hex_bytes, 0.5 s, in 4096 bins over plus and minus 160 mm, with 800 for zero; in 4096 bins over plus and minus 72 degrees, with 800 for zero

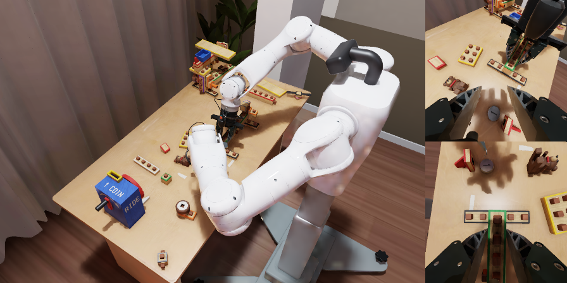R 48 985 985, -13 97 -22, -88 -1 48, 31. L -16 934 875, 5 80 60, 99 -9 5, 48. Camera 1036, 0 71 70, 100 0 0

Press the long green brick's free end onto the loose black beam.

7F17FC82C7F97F57FDFFF800800800800800800651
